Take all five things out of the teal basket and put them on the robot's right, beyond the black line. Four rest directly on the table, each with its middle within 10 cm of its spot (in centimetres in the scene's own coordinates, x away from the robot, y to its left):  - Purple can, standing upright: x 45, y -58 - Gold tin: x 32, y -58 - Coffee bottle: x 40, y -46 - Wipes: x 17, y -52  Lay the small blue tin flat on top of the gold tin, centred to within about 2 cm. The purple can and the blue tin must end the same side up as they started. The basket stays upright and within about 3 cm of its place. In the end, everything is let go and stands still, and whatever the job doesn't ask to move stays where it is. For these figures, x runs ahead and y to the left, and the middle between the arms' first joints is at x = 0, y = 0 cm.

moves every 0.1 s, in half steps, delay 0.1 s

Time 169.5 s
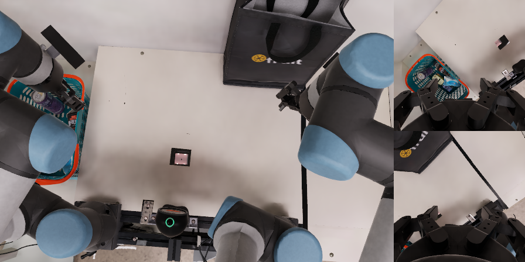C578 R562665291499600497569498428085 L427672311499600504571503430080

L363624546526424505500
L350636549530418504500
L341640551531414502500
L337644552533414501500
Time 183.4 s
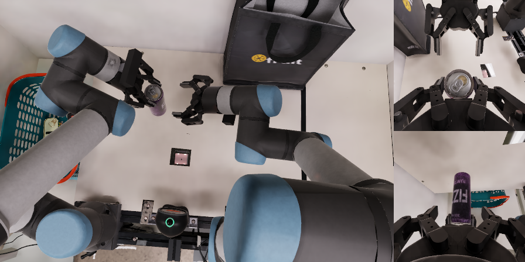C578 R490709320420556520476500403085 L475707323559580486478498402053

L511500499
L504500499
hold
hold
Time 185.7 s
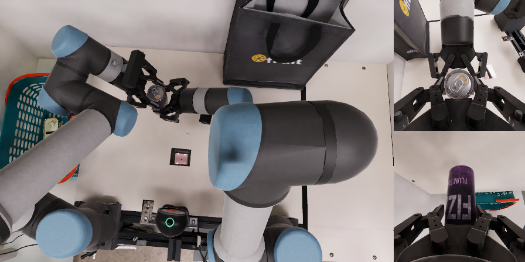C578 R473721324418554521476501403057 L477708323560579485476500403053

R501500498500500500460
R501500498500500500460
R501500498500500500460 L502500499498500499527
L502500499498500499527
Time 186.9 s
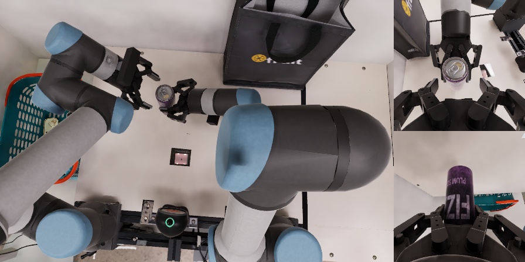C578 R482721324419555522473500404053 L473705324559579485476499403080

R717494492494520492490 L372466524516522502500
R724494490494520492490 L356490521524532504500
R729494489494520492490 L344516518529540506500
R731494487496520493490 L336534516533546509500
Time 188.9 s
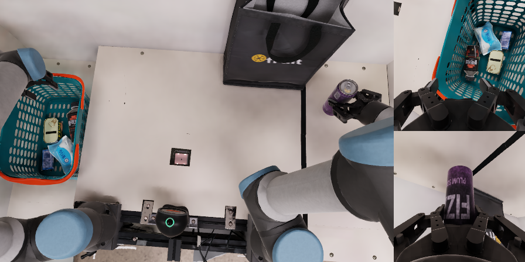C578 R620720327466567566411501454053 L382729332532594486408527473080

R698520518524568511490 L482648491505516503500
R668534516522556510490 L504654486503508503500
R616562508516538509490 L516650486
R573582505511524505490 L523644485
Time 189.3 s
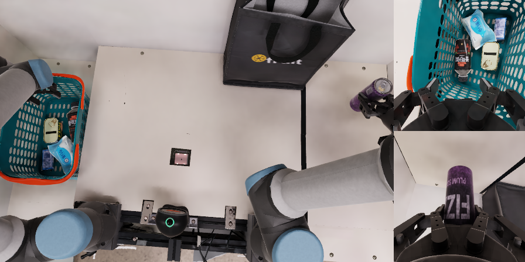C578 R644722329486559579402501482053 L378746331530595486405527481080

R541582503508514502490 L523626485
R520574501504506501490 L522610487
R511550499502504501528 L517584490
R504530499502502501528 L512564493
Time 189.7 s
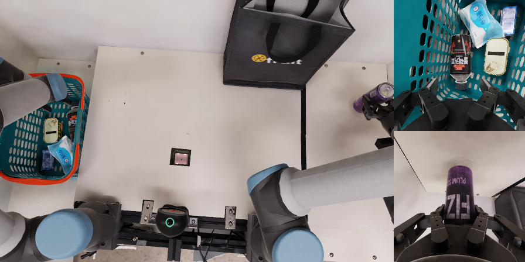C578 R651732330491556582401500489053 L380761330529595486405526482080

R504516499502500501528 L510542494
R502506499502500501528 L505526497
R502502499500500500528 L503516497
R502500499500500500514 L502510499
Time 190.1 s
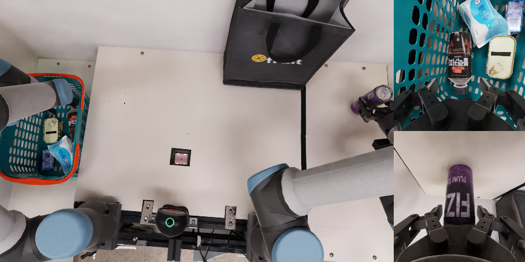C578 R651734330491556582401500490075 L382767329529595486405526482080

L502506499
L502504501
hold
hold
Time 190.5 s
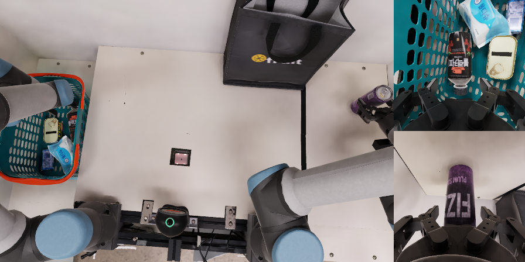C578 R651735330491556582401500490082 L382767329529595486405526482080

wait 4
R502494494 L502512499499502498500
R503488490 L505522497
R503472474 L514550495497502497500
R504460462 L520574495497502497500
R504446447 L522584494
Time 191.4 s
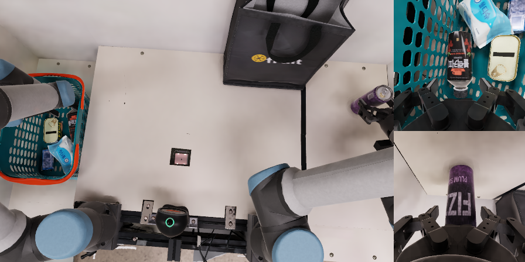C578 R652733328491556582401500490082 L383770329530594485405527482080

R504436439 L522588494
R503432435 L519574493
R503430435 L514560493
R501438440 L510540494
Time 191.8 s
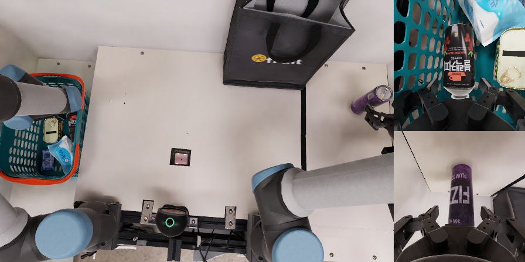C578 R653726321491556582401500490082 L385780328530594484405527483080

R501444449 L507524498
R500458461 L505512497498500499460
R500468471 L502504499498500499460
R499480481 L502502499498500499460
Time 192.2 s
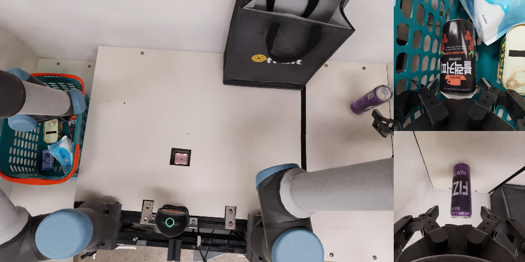C578 R653719315491556582401500490082 L386784328530594484405527483080

R499488489
R497494495 L500500500500500500460
R497498497 L500500500500500500460
L500500500500500500460
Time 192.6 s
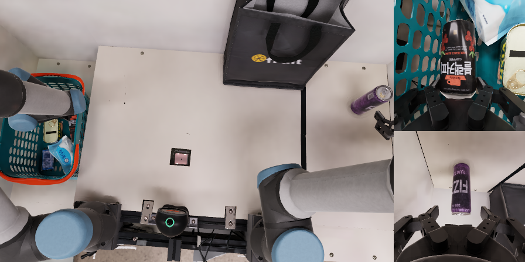C578 R653717313491556582401500490082 L386784328530594484405528483066

L500500500500500500460
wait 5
R485498502497496497500 L498484501
R468498504493492494500 L496470501
R421498510487480488500 L491426502
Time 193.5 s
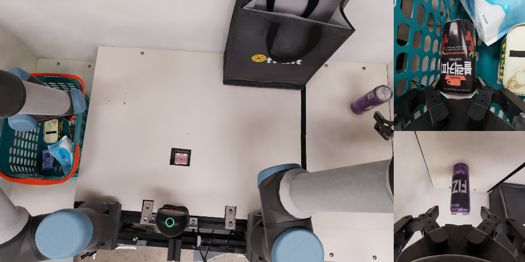C578 R652717313491556582401500489082 L386784328530594483405528483065

R378496515478468482500 L486386505
R336496518473456478500 L481346503
R308494521469448475500 L476318504
R290494520469442475500 L474300503
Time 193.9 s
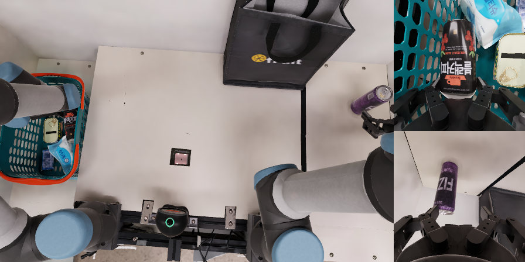C578 R640717315486563577403505478082 L385773328531594483405528482065

R281494520469440475500 L472288503
R276496519473438478500 L475286502
R274496516474438481500 L477286502
R273498514477440486500 L504308501501490502490
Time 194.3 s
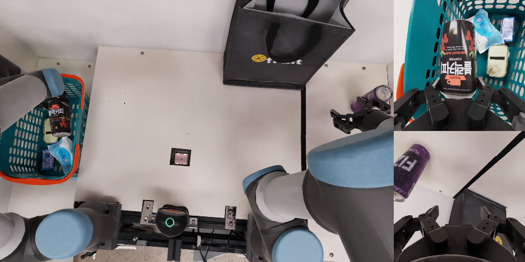C578 R614716318476574563412510454082 L382749328531594483406528482065

R273498512478440488500 L531330502501482502490
R274500508480442490500 L582374501502464507490
R275500506483444493500 L626410503502450507490
R273500504485448494500 L663446502504438509490
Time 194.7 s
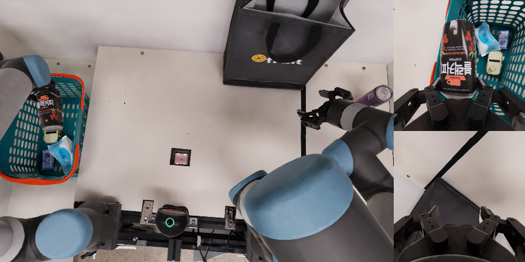C578 R587715320466580549427510433082 L386729329530594485407526476065

R274502502486450496500 L688472503504430507490
R272502499488454499500 L701490500505426505490
R273504497490456499500 L708502496503424503490
R275504498492458500500 L709512492504424501490
